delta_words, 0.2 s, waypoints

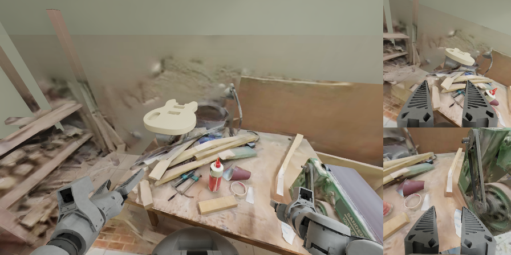R 398 620 321, 31 76 58, 88 0 -47, 83. L -236 423 323, 0 38 92, 94 -31 13, 119. Base. Camera 740, 0 55 84, 100 0 0

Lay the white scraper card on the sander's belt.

R right 7 down 26 near 23 tipnear 1 cw 7 tipleft 1 L right 0
